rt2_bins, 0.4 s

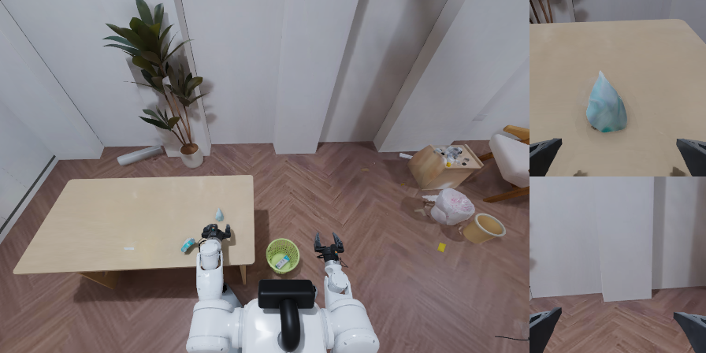R 445 -288 76, 99 2 -12, 1 -100 -6, 85. L 496 291 66, 85 1 -52, 1 -100 0, 84. Camera -62 64 1214, 62 -1 -78, 0 -100 2

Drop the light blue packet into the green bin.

0 128 128 128 128 128 128 0 127 134 128 128 130 131 0
